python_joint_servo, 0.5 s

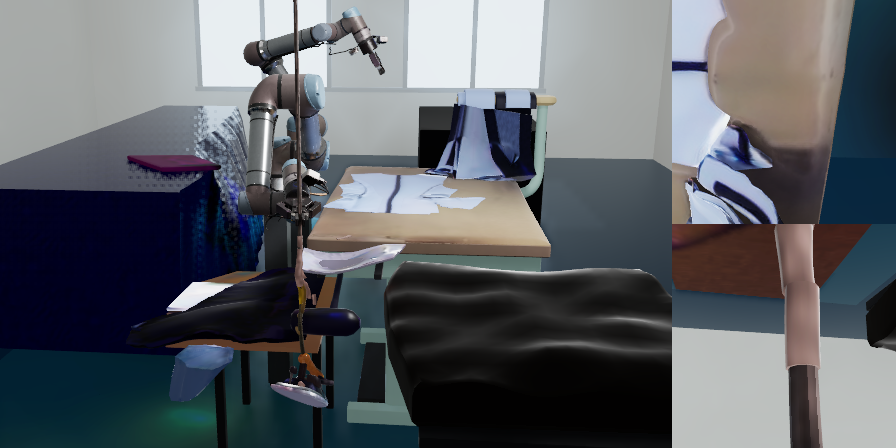R joints 3 -40 97 -221 -81 -2, 215 -1111 144, 20 -94 -27, 98 21 0, 12. L joints 71 -126 111 -103 -81 -16, 379 363 440, 49 0 -87, 0 100 0, 88. Camera 528 -3149 701, -10 96 -27, 99 10 0
right.servo_j([0.047, -0.698, 1.701, -3.855, -1.413, -0.037])
right.gripper.move(0.012)
left.servo_j([1.243, -2.198, 1.937, -1.794, -1.412, -0.279])
left.gripper.move(0.088)

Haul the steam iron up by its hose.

right.servo_j([0.056, -0.676, 1.614, -3.789, -1.422, -0.034])
right.gripper.move(0.000)
